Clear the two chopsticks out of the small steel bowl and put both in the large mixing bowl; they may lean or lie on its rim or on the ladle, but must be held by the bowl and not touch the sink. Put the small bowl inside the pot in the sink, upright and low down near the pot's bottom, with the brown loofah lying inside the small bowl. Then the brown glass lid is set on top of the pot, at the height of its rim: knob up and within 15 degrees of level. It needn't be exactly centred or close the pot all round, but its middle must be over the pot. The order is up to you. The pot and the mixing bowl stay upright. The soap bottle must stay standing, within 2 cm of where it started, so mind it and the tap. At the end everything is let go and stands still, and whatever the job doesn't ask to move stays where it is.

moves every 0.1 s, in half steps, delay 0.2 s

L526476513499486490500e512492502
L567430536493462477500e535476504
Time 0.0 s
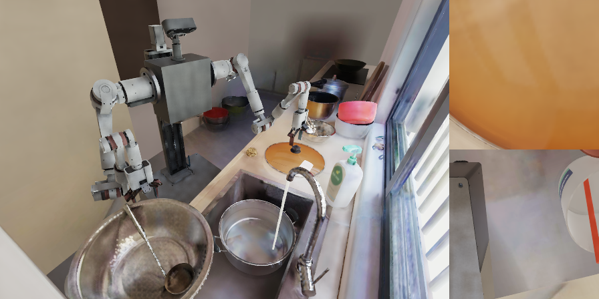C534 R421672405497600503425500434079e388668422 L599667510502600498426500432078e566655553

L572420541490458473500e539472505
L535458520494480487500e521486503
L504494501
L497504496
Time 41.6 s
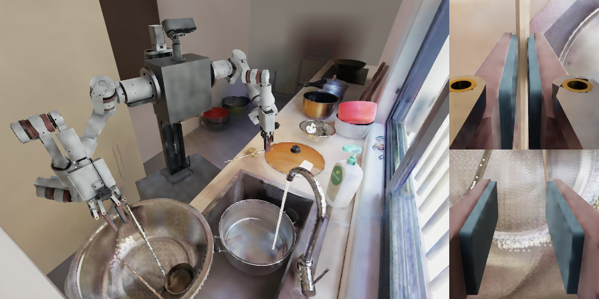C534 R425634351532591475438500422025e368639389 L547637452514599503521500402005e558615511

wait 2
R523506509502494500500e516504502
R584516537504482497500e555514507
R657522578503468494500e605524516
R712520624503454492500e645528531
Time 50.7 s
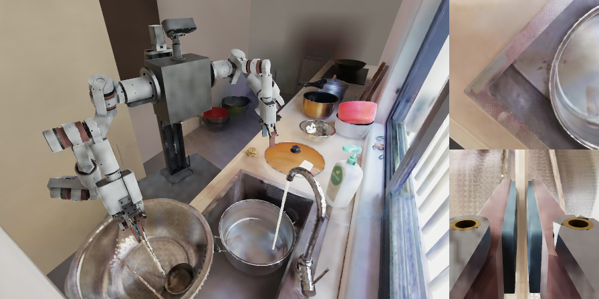C534 R441641341517597482426501433004e385632385 L548628453514599503522499402077e564604511

R459596477e433534527
R479540493e471514512
R494508499
hold
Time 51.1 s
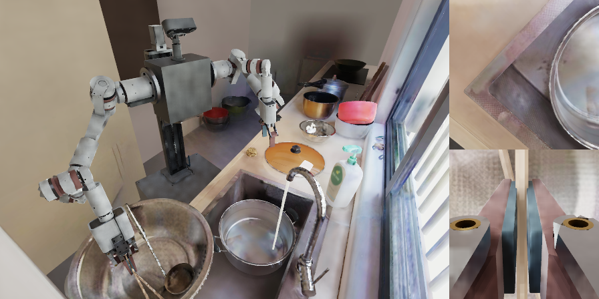C534 R432664334516597483425500434004e369642391 L548628453514599503522499402077e564604511

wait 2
R500508500
R500516500
R500516502
R500514502
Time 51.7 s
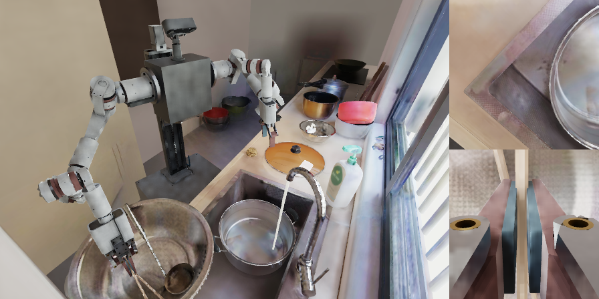C534 R432665334516597482425500434004e368642391 L548628453514599503522499402077e564604511

R500514500
R500514500
R500512502
R500506502500500498522
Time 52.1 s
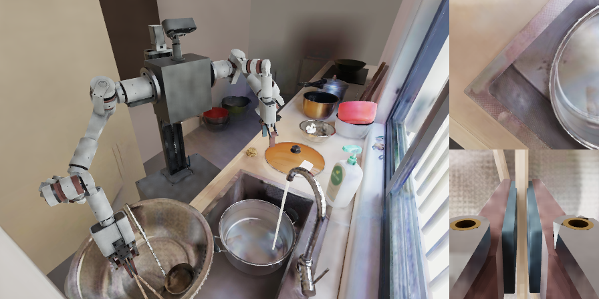C534 R432668334516597482425500433004e368644392 L548628453514599503522499402077e564604511

R500502500500500498522
R498502500500500500518
hold
hold
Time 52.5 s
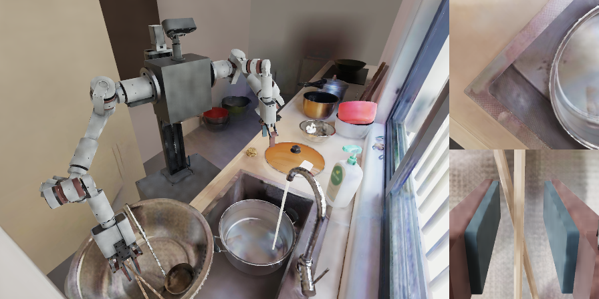C534 R433669334517597482425501433023e367645393 L548628453514599503522499402077e564604511

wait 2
R500490500
R500480500
R502476500
R500474500
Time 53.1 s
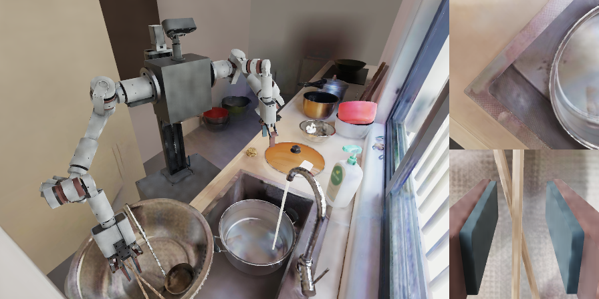C534 R432669335516597483426501433025e367644393 L548628453514599503522499402077e564604511

R500484498
R502494498
hold
hold
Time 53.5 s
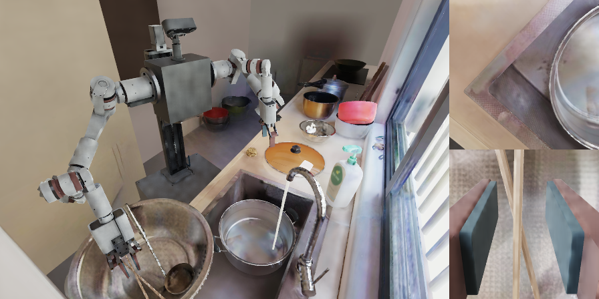C534 R432665334516597482426501433025e368643391 L548628453514599503522499402077e564604511

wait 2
R499478510e501492494
R495424535502500498500e507474479
R484372563e514452466
R469352575e515440460
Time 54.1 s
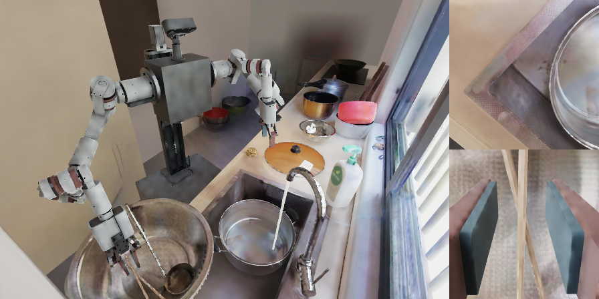C534 R432661337517597483426501433025e369641390 L548628453514599503522499402077e564604511

R461370570496500501500e513442464
R470416544e509460477
R488466516e503482490
R498494502
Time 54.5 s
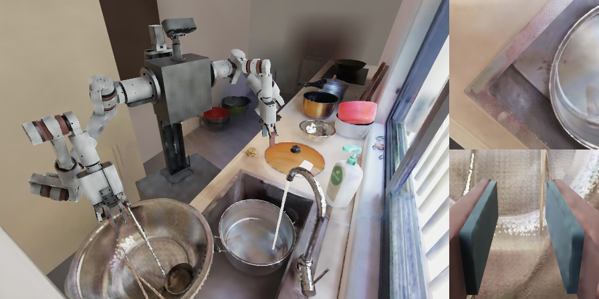C534 R426635351516597483426501433025e371631383 L548628453514599503522499402077e564604511

hold
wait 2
L501510506503506504500e505508505
L504540528508520513500e517536522
L506576558511534523500e533574548
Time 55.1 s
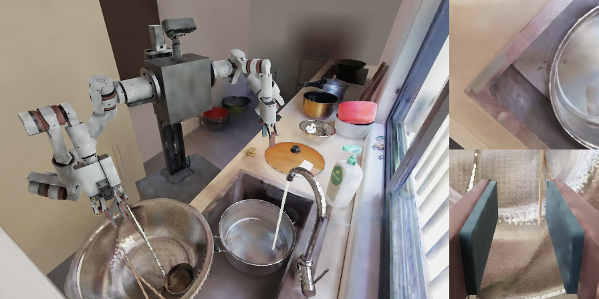C534 R425632353517597483426501433025e372629382 L547628453514599503521500402077e565605512

L505602586512546533500e542602573
L502612607511554539500e544616593
L498612621507556539500e538616608
L493602628505554538500e529608615
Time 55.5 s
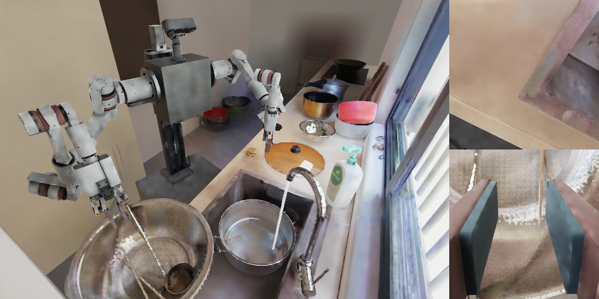C534 R425632353517597483426501433025e372629382 L548645466496600509490508401077e571620522

L488582621502546534500e520590608
L489560598499534526500e514566589
L494536561500522516500e508538558
L497514525501508506500e503514522
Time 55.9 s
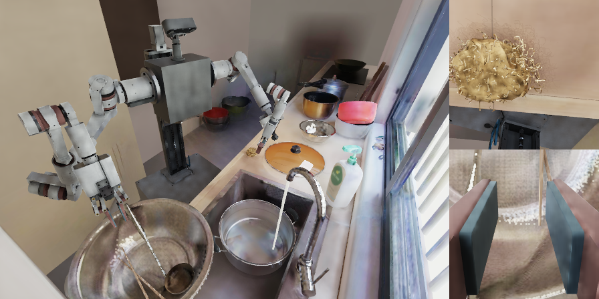C534 R425632353517597483426501433025e372629382 L545663491475595517452503413077e577639543

L499502506
hold
hold
hold
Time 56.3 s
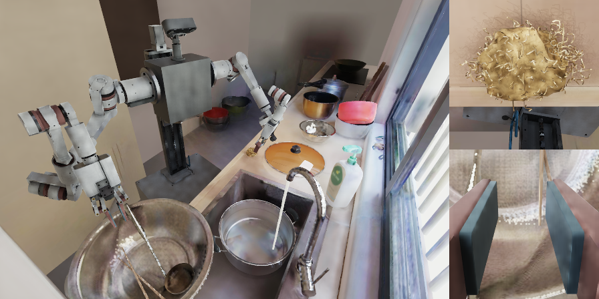C534 R425632353517597483426501433025e372629382 L545666497472594519446501416077e577644549

L493506505
L485510510
L481512513
L481512513
L481514511
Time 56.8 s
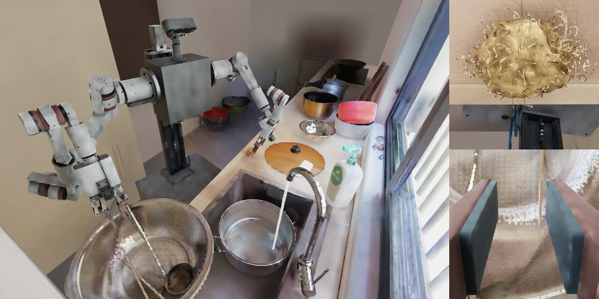C534 R425632353517597483426501433025e372629382 L543668498472594519446500416077e577645550

L483514510
L485516510
L485518510
L487520510
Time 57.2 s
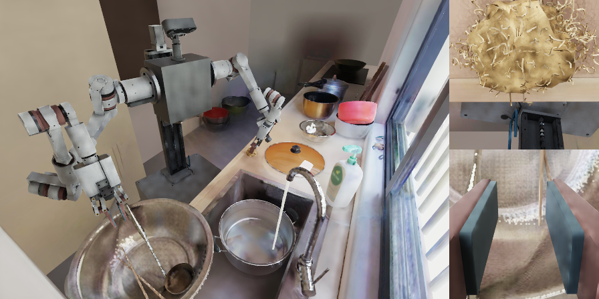C534 R425632353517597483426501433025e372629382 L539670500472594519446500416077e575648552

L489520508
L491522507
L491524507
L495514505e508500511
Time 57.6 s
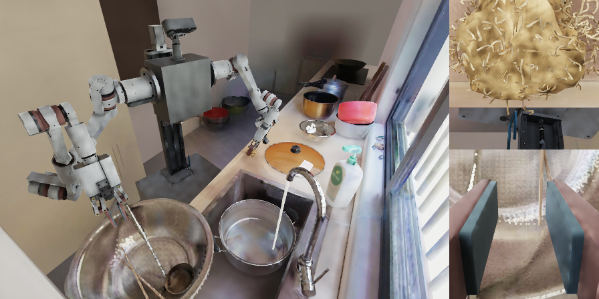C534 R425632353517597483426501433025e372629382 L537674502472594519446500416077e574651554

L498504502500500500494e511494505
L502500500500500498494
L500500500500500500494
L500500500500500500487
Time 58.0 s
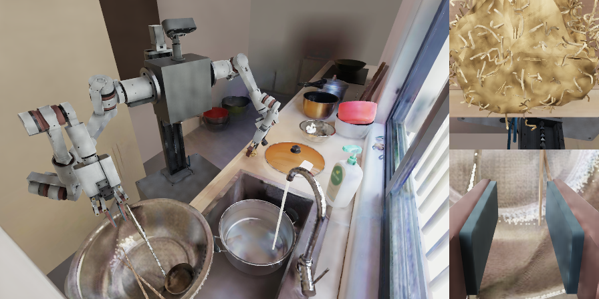C534 R425632353517597483426501433025e372629382 L536677503472594519446501416075e574651556

L500500500500500500487
L500500500500500500487
L500500500500500500487
L500500500500500500487
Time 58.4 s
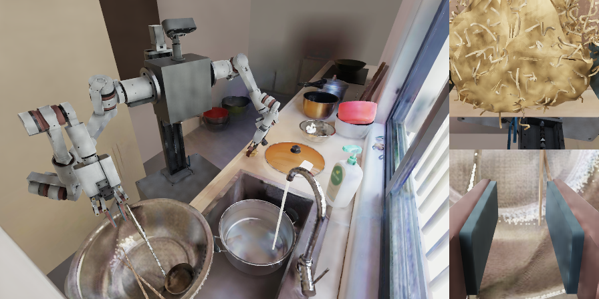C534 R425632353517597483426501433025e372629382 L536677502472594519446501416060e574651556

L500500500500500500487
L500500500500500500494
L500500500500500500494
L500492500500500500494
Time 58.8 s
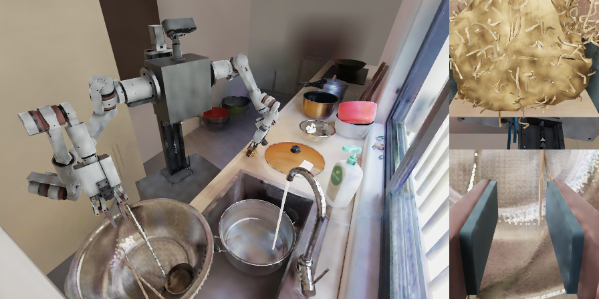C534 R425632353517597483426501433025e372629382 L536677502472594519446501416055e574651556

L500482500500500500504
L500478500
L500478498
L500478498
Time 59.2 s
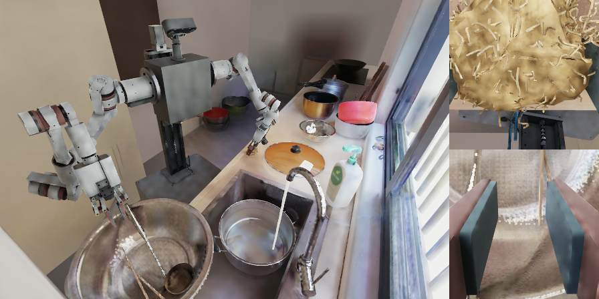C534 R425632353517597483426501433025e372629382 L536675503472594519446501416055e575650555

L500478500
L500478500
L500478498
L500478498
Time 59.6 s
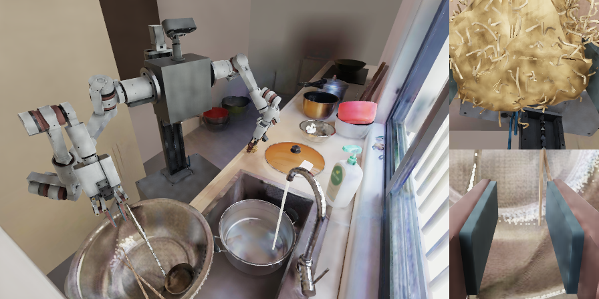C534 R425632353517597483426501433025e372629382 L536670503472594519446501416055e575648553

L500478498e513482492
L500486498e512486496
L502496500
hold
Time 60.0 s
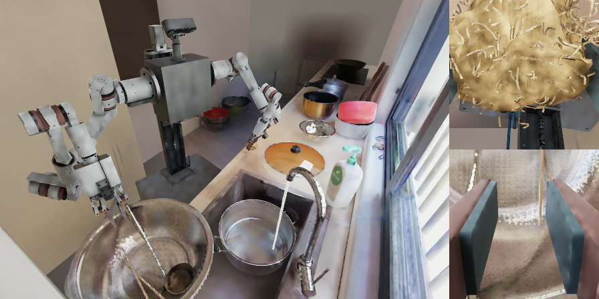C534 R425632353517597483426501433025e372629382 L535666502472594518446500416055e576646551

hold
L530498500500496498500e513494508
L611492504503484492500e545474532
L709472521504470485500e581446562
L779440552502460482500e603420591
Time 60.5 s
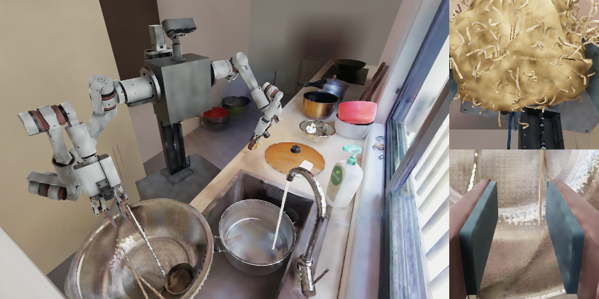C534 R425632353517597483426501433025e372629382 L541665503473595518448501415055e580643553

L804406591498454482500e605402611
L678434565499470490500e559438569
L658422584495470493500e550436570
L692390626491466491500e555418596
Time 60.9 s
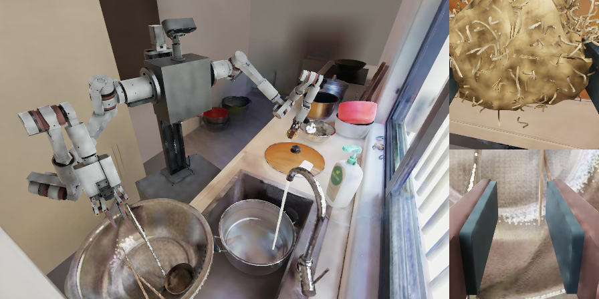C534 R425632353517597483426501433025e372629382 L593653515480597513472507404055e598628571

L675382638487466490500e547416597
L597424590491480495500e524448561
L537470536496490499500e509478523
L507494507
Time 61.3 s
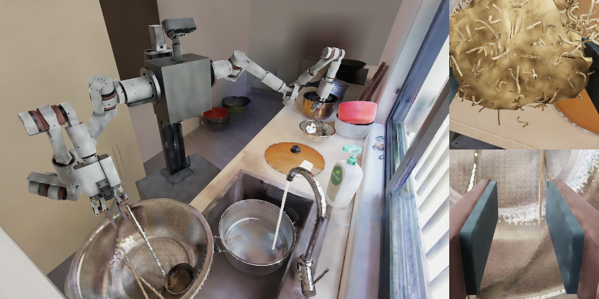C534 R425632353517597483426501433025e372629382 L626633537484599502493501400055e606615586

hold
hold
hold
L506524497e497508506
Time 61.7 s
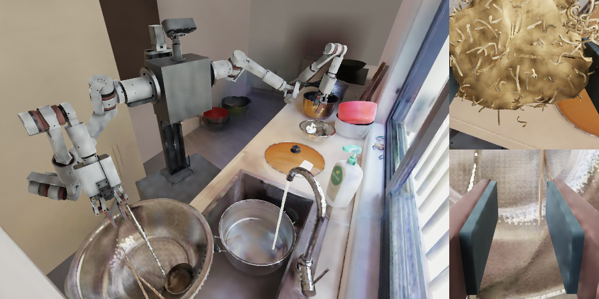C534 R425632353517597483426501433025e372629382 L629631540484599501496500400055e607614589

L524582495499500504500e489534524
L541648503e478558545
L547686522e470568560
L544676541504500499500e470560560
L527620539506500497500e477540543
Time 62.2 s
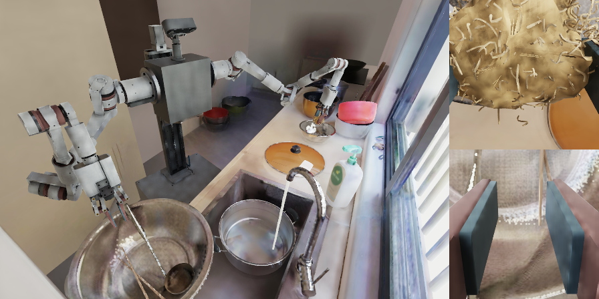C534 R425632353517597483426501433025e372629382 L635652539482598499495498400055e605620594

L511548521e490516517
L501510506
L500500500
hold
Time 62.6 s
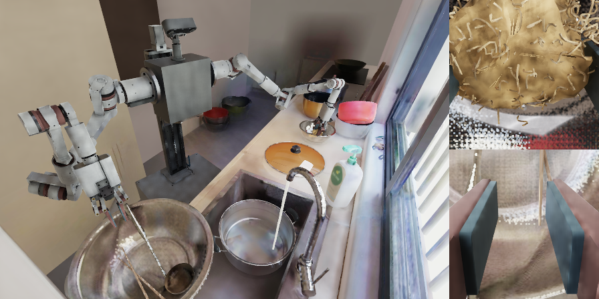C534 R425632353517597483426501433025e372629382 L640672545483599502495501400055e601628602

hold
L500508500
L500518500
L498512500500500500524
L498504500500500502524
L500500500500500500519
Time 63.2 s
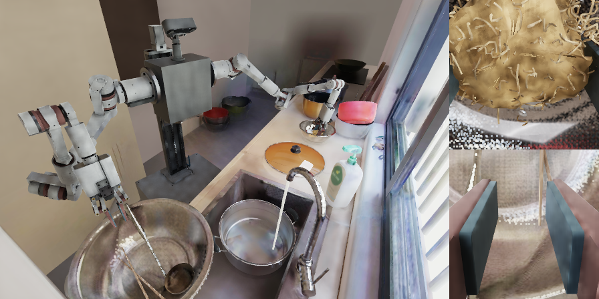C534 R425632353517597483426501433025e372629382 L641674545484599501495501400057e600629602

L500500500500500500505
hold
hold
hold
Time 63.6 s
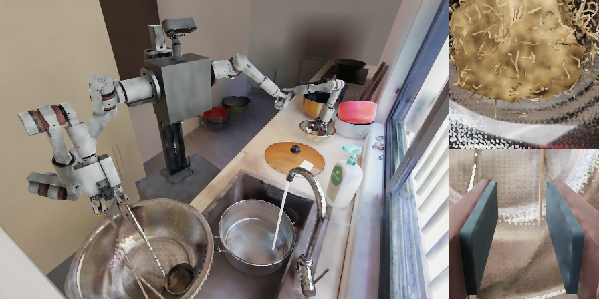C534 R425632353517597483426501433025e372629382 L640674545483599501495501400077e600629602

L500490500
L500480500
L502476500
L502476500
L502476500
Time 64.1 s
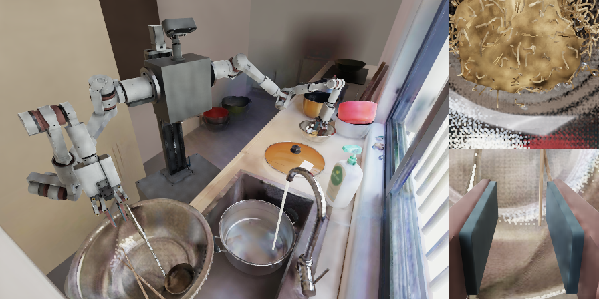C534 R425632353517597483426501433025e372629382 L640672545483599502495501400077e601628602

L500476500
L500476500
L502476498
L502476498
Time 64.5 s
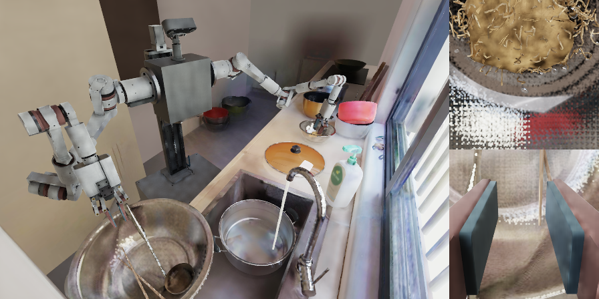C534 R425632353517597483426501433025e372629382 L640667545483599502495501400077e602626601

L500476500
L500476500
L502476500
L502476500
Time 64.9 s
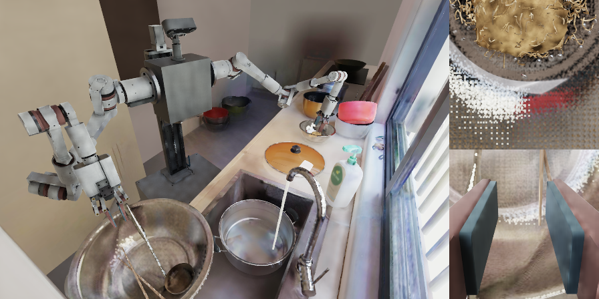C534 R425632353517597483426501433025e372629382 L640662545483599502495501400077e603624600

L500476500
L500486500
L502496498
L500500500
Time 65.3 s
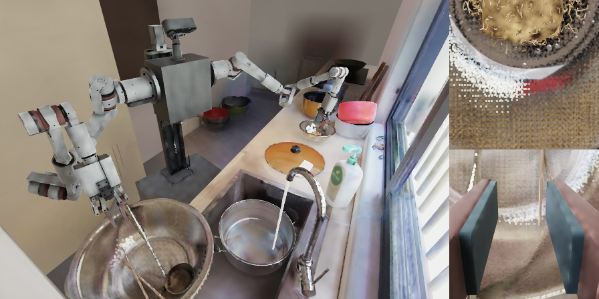C534 R425632353517597483426501433025e372629382 L640657545483599501495501400077e604622599

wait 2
L502500502498500500500e499502504
L506500511492506503500e497504510
L511498523484512504500e493508521
L518498532476516505500e490512532
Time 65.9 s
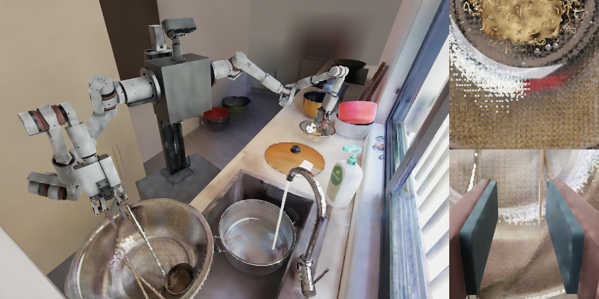C534 R425632353517597483426501433025e372629382 L641657545483599500494499400077e604622600

L523496539472520504500e489512536
L526492547470522502500e487512538
L527490549467522498500e487510540
L527488549469522494500e485510540
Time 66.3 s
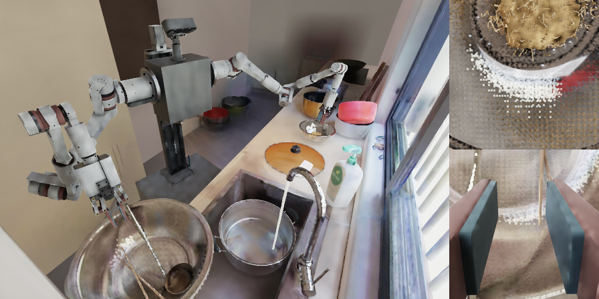C534 R425632353517597483426501433025e372629382 L645656552479597486479481404077e602624606

L525486549471520492500e487508536
L522486542475516491500e488506532
L517488534481510492500e491504523
L511492521489506495500e494502515
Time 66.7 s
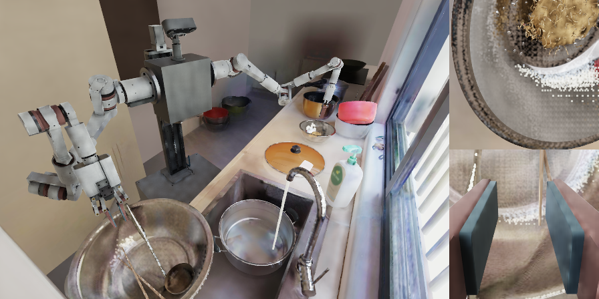C534 R425632353517597483426501433025e372629382 L650653562479592468462462415077e599626613

L505498507e499500506
hold
hold
hold
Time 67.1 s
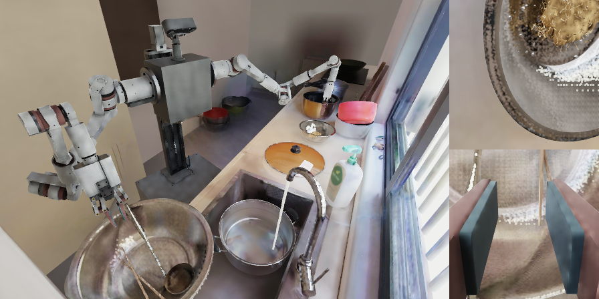C534 R425632353517597483426501433025e372629382 L652652565480591463458458420077e598626616

hold
L500508502500500500468
L500518502500500500468
L500524502500500500475
L500524502500500500493
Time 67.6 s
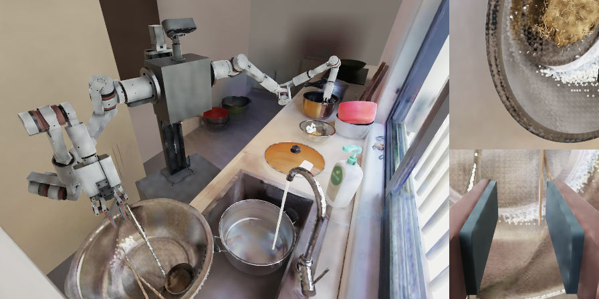C534 R425632353517597483426501433025e372629382 L652653565480591463458458420062e598627616

L498524500
L498522500
L498522498
L497522496
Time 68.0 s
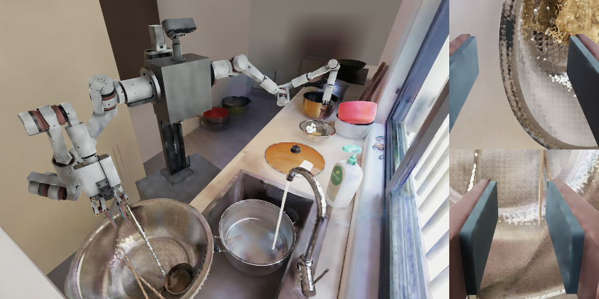C534 R425632353517597483426501433025e372629382 L652658566480591463458458420045e597629617

L495522495
L495522493
L497514494
L497512496
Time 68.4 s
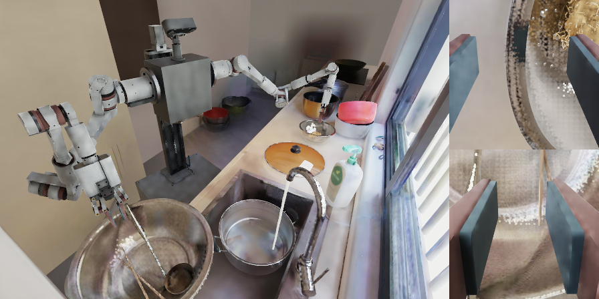C534 R425632353517597483426501433025e372629382 L651662565480591463458458420045e595631617

L497514494
L497512494
L498506498500500500460
L500502500500500500460
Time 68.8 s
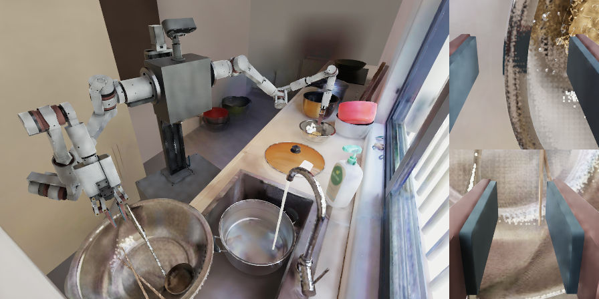C534 R425632353517597483426501433025e372629382 L651665564480591462458458420045e594633616

L500500500500500500466
L500500500500500500485
L500500500500500500492
L500500498500500500492
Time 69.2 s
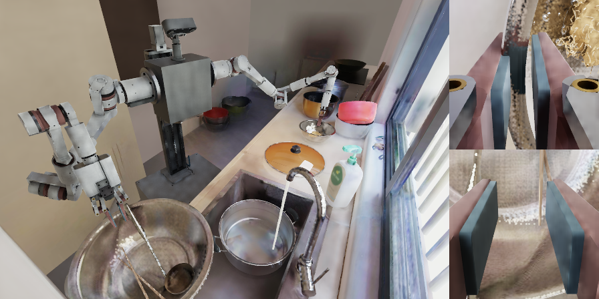C534 R425632353517597483426501433025e372629382 L651666564480591463458458420009e594633616

L500500500500500500492
L500490500
L500480500
L500476500
L500476500
L502476500
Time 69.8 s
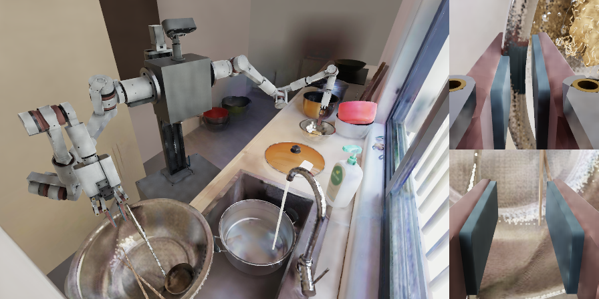C534 R425632353517597483426501433025e372629382 L650664564480591463458458420009e595633616

L502474500
L502484500
L500496500
hold
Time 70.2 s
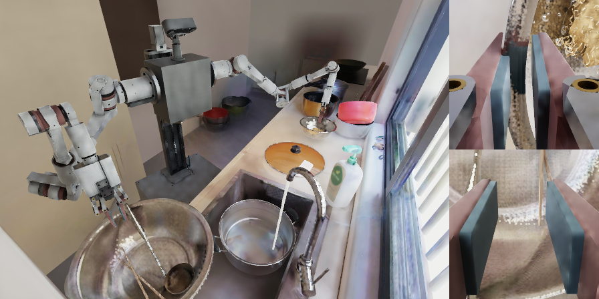C534 R425632353517597483426501433025e372629382 L650659564480591463458458420009e596631616

hold
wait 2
L487494461498502500492e503504477
L452472365495512505492e512510420
L407434268491522507492e521502352
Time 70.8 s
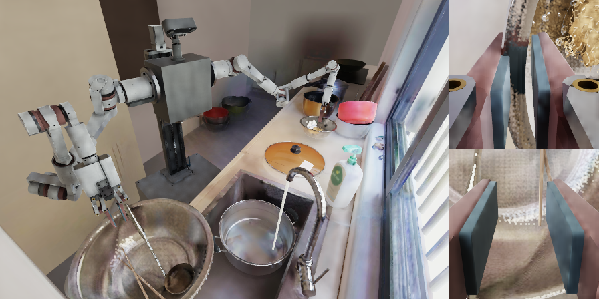C534 R425632353517597483426501433025e372629382 L650658562480591463458458420009e596630612

L376390228490530501492e520482314
L367370257491532493492e513462323
L403398343493522491492e504462378
L460454439495510495492e499482450
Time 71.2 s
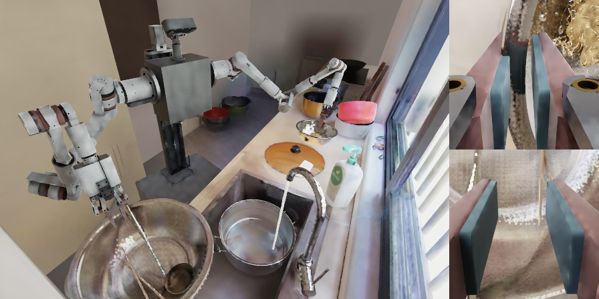C534 R425632353517597483426501433025e372629382 L630643518472588462448453429009e599629588

L492492489
hold
hold
hold
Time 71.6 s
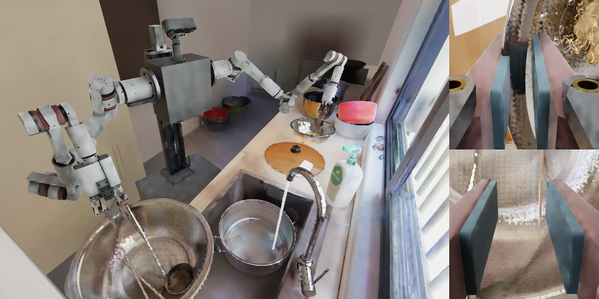C534 R425632353517597483426501433025e372629382 L621634504472588462441453434009e600625574

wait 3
L489510479502498502492e496502486
L461534420507496505492e482512452
L416562350509496509492e462522408
L365578298511496509492e437528373
L317580272511498505492e414524354
